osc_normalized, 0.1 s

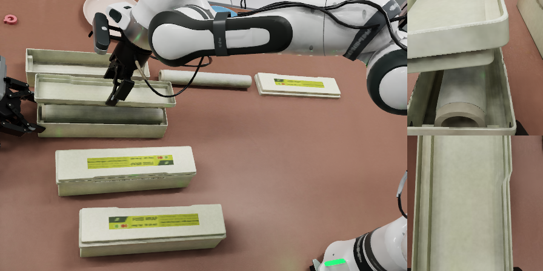R 464 69 125, -15 30 -94, 99 1 -16, 80. L 449 220 33, 2 -86 -50, -100 -2 0, 81. Camera -113 183 892, 48 -36 -80, -17 -93 32

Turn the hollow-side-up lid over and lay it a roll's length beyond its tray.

[-0.002, -0.003, 0.001, 0.000, 0.000, 0.000, 0.10, 0.000, 0.000, 0.000, 0.000, 0.000, 0.000, 0.10]
